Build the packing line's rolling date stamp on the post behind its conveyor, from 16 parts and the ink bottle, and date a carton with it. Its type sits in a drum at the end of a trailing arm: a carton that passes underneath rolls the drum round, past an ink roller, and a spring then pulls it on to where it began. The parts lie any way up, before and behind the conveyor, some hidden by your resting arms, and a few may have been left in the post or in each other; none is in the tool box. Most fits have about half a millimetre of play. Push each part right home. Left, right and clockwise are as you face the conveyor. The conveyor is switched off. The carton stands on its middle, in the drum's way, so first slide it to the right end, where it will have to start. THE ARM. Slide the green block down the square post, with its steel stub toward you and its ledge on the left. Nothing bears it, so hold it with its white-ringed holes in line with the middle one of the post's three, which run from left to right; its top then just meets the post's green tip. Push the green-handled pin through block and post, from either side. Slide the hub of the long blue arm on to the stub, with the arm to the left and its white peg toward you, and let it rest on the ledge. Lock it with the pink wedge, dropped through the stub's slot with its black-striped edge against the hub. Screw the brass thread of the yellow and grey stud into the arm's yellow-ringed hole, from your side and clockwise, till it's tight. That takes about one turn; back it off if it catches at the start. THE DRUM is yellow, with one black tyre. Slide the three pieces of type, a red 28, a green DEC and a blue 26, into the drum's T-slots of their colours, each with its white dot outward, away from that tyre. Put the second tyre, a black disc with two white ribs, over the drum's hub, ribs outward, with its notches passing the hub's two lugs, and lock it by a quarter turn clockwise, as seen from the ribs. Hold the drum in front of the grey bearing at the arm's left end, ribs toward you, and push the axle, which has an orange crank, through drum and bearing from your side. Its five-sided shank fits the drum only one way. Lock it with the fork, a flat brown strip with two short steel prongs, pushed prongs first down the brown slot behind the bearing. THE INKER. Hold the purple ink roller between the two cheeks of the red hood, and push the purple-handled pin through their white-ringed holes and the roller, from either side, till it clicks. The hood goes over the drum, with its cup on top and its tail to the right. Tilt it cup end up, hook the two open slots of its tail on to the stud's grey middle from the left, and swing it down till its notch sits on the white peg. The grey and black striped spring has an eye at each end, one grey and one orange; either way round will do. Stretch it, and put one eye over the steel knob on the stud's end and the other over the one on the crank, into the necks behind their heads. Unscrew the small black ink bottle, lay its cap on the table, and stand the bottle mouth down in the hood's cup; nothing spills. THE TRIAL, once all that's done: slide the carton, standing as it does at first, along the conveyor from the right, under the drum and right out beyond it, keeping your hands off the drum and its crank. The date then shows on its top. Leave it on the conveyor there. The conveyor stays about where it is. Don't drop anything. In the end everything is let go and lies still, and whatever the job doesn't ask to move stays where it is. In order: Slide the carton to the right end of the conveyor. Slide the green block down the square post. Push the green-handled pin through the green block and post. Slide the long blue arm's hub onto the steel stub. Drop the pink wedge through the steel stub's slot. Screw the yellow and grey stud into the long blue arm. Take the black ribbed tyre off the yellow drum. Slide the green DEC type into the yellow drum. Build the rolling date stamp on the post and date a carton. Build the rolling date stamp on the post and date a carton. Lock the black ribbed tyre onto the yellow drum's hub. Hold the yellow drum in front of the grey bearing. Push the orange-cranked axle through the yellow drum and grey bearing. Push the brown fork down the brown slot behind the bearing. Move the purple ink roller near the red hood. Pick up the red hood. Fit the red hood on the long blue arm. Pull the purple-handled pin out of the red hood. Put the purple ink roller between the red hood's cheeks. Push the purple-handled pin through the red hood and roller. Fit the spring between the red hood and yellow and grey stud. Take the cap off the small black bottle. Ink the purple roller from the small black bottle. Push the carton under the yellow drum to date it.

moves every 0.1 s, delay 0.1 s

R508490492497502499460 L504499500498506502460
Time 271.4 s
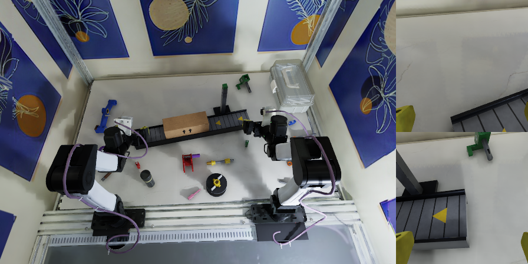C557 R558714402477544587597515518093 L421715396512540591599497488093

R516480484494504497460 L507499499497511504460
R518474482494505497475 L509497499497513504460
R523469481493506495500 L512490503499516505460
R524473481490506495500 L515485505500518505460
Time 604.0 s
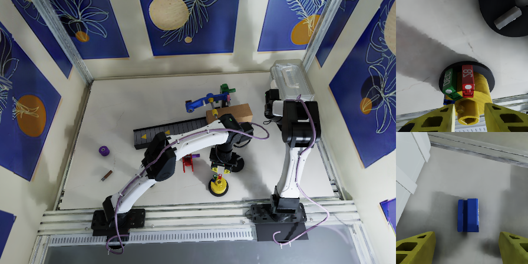C557 R603732407567572519530498405054 L516719342494597475598501480023

R502499503
R500498504
R500498503
R500498503
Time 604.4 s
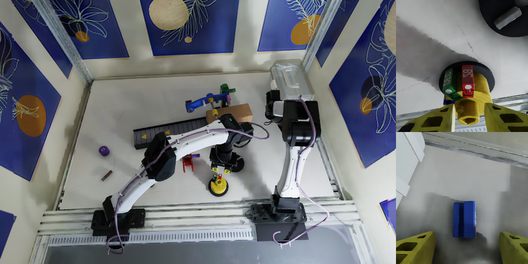C557 R604733407567572519530497405054 L516719342494597475598501480023

R500498503
R500498502
hold
hold
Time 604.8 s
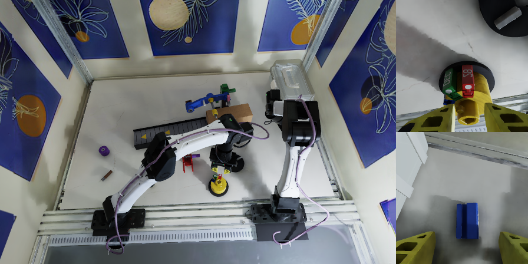C557 R604732408567572519530498405054 L516719342494597475598501480023

hold
R500500500500500500460
R500500500500500500460
R500500500500500500473
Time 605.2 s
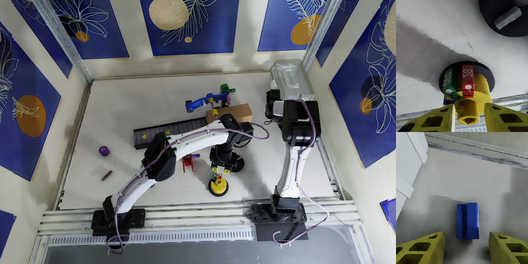C557 R604732408567572519530498405028 L516719342494597475598501480023

R500500500500500500490
R499500500500500500490
R499500500500500500490
hold
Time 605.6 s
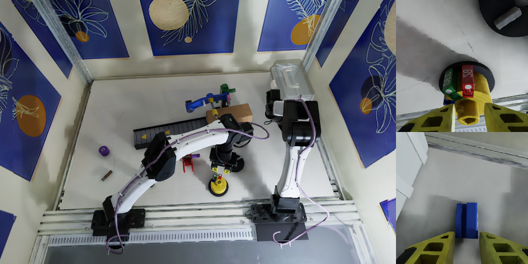C557 R604732408567572519530498405020 L516719342494597475598501480023

hold
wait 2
R500489500 L489490505498493498524
R500477500 L478480509495486495524
R492465498501497497490 L473473513494481494513
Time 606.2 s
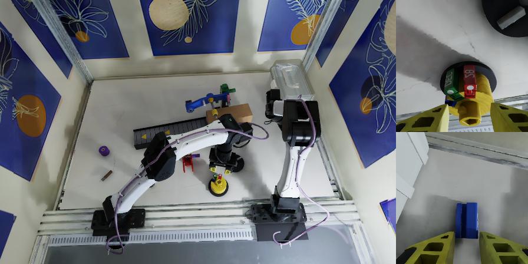C557 R604732409567571520530498404020 L513719342493596474598502482040

R484456495501494494490 L478466515495479490500
R479449492502492492490 L487468512496481489500
R472447491502489490490 L488476505494483490500
R470452487501488488490 L488480504493484491500
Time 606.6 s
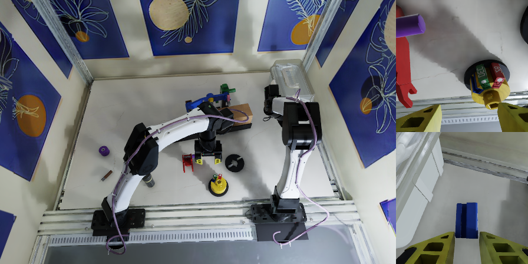C557 R601722410569568525534500406020 L503711348503596471600497502046

R471456484500488487490 L487481504493484491500
R481469485499491490490 L493484504495488492500
R481467486499491489490 L492482505495487492500
R479465486500490488490 L491482505495486491500
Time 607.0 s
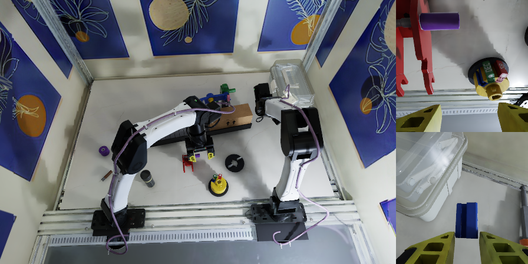C557 R592711409572560534545498410020 L497707350512594468598493517046

R473461485501489487490 L486482505494485491500
R469458486503487486490 L483479507494483491500
R470457487504487485490 L483477509494482490500
R475462487504488486490 L486480506494483490500
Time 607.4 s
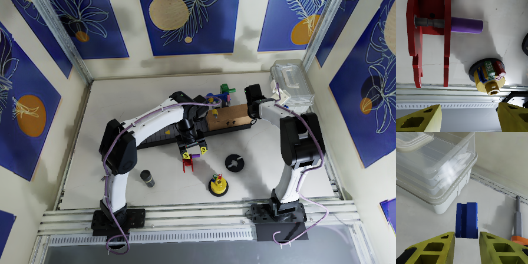C557 R583702406574551544555492417020 L490703353521592467594490532046

R472463489505488486490 L485480506493483490500
R470462490506487486490 L484480506493482490500
R473466491506488488490 L487482506494484490500
R471466491507487487490 L485482506494483490500
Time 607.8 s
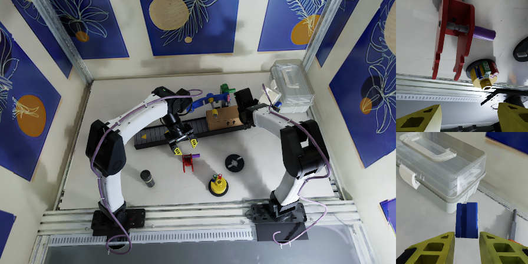C557 R574694404573540555565485425020 L482699356532589467586487549046

R470465492507487486490 L485481507493482489500
R474470492507489488490 L488483506494485490500
R470469493508488488490 L486482507494484490500
R468469492508487488490 L484481507493483490500
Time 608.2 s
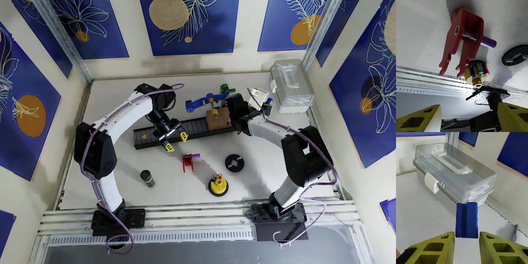C557 R564687403569529567572478435019 L475695359542586470575485564046

R472472492507488490490 L487484504494485490500
R468470492508487490490 L484483505493483490500
R466469492509486489490 L483482505493482490500
R471473492508488491490 L488483504494485490500
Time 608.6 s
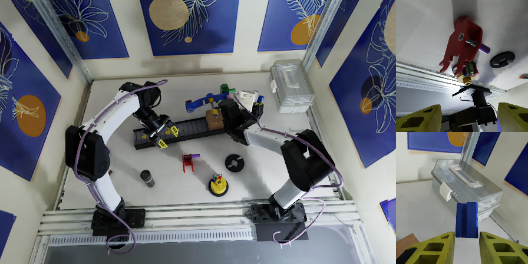C557 R554683401562518576577469444019 L468692363551582475563484576046

R468472490508486491490 L484483506493484490500
R466469490509485490490 L482483505492482489500
R472475490508487492490 L487485502493486490500
R468474489508486491490 L483484502492483490500
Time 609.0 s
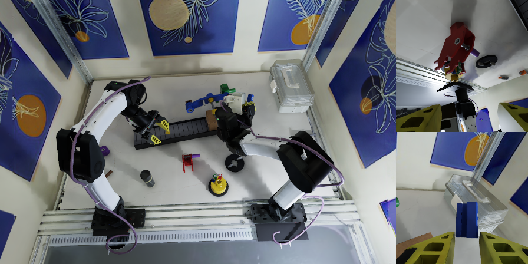C557 R544678399553508585580460454019 L460690367560578482547484587046

R465476489508484489490 L482482503492482489500
R471484490506486491490 L488484499492486490500
R467486489506484488490 L483484501492484489500
R463483489507482487490 L482484502491482488500
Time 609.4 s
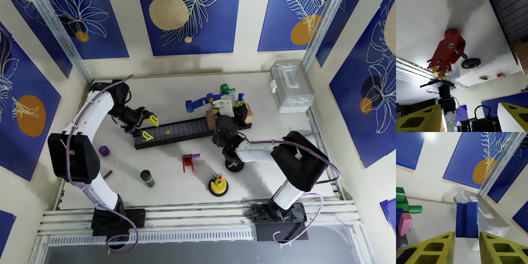C557 R535673396544499590579453461019 L452687370566574491531484594046

R454482488508478484490 L476484504489479487500
R448482487508475482490 L472484506489476487500
R448481487509474482490 L474486506489477486500
R447482486510473481490 L476487506490477485500
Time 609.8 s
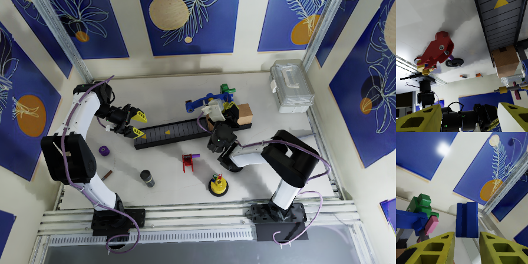C557 R524671393530491595576442471019 L442686374572569502508489599046

R445484486510473481490 L488488502492484487500
R444487485510473480490 L498489499495491490500
R442489484510472480490 L507489497497496492500
R441490484510472481490 L509489497498498493500
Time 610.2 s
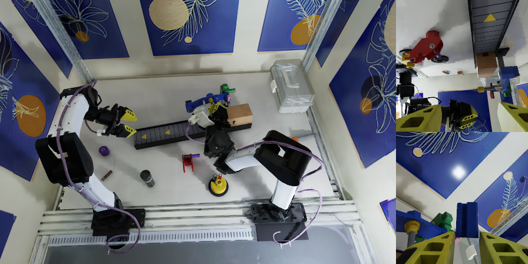C557 R510670391508484598568429483019 L434685376575566510491495599046

R440492483510472482490 L508490497499499493500
R439493482511471482490 L508490497499499493500
R452490485510477489490 L507492496499499494500
R452491484509477489490 L505494496499500496500
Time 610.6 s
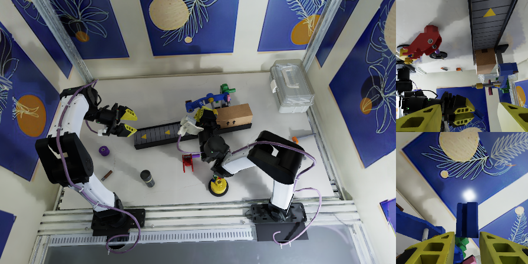C557 R496672388485482597555417493019 L435684376577563511490495599046

R450493483509476489490 L503497497
R456493484508479491490 L502499498
R453500483508478489490
R450504482507476487490
